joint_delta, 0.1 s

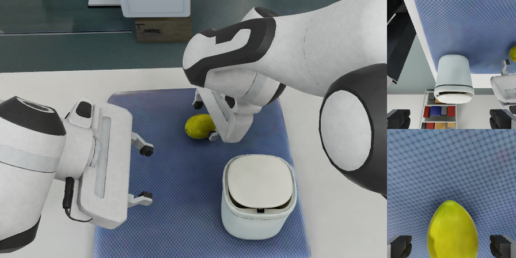R joints 4 44 13 -101 24 138 110, 607 -26 107, -15 40 -90, -94 -34 0, 77. L joints 20 -5 -26 -152 -76 121 6, 390 83 262, 1 -82 -57, 100 2 -1, 76. Camera 59 10 874, 56 -1 -83, -2 -100 0

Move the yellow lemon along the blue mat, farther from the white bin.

R485437495483497451507501 L500500500500500500500502
